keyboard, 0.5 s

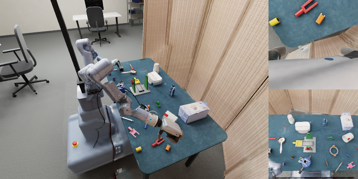R 190 658 354, 0 100 0, 100 0 -2, 103, tips -14 79 134, -22 169 132, -28 82 82, -48 88 81, -64 89 70. L -190 819 1421, 49 86 11, -2 -11 99, 76, tips -16 90 124, -3 155 136, 8 89 66, 27 85 67, 45 85 61. Camera 873, -1 65 76, 100 1 0

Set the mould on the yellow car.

L> f2 q1 x3
